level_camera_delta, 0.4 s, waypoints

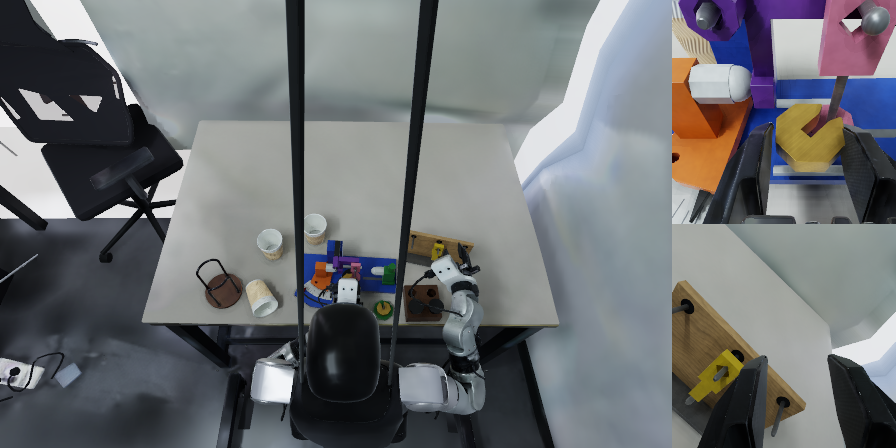R 276 867 439, 1 18 98, 72 -69 12, 31. L 20 1003 417, 7 38 92, 100 1 -8, 36. Camera 1061, -1 86 51, 100 2 0

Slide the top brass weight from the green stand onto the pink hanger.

R500500500500500500501 L507500507500500499487
